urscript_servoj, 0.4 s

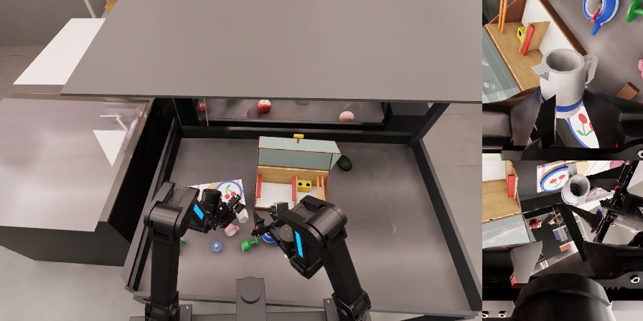R joints 37 125 19 89 8 27, 322 -36 310, 83 45 -32, -32 87 37, 59. L joints -19 125 45 31 25 -59, 371 44 229, 41 -60 -69, -35 59 -73, 44. Camera -84 30 1219, 57 0 -82, -3 -100 -2
servoj([0.6421, 2.1871, 0.3248, 1.5472, 0.1481, 0.4648]) # right
rq_move(75) # right
servoj([-0.3291, 2.1774, 0.7890, 0.5382, 0.4447, -1.0278]) # left
rq_move(122) # left

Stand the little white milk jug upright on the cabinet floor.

servoj([0.6420, 2.1866, 0.3239, 1.5481, 0.1481, 0.4649]) # right
rq_move(72) # right
servoj([-0.3899, 2.1158, 0.7763, 0.6270, 0.4077, -1.2794]) # left
rq_move(162) # left
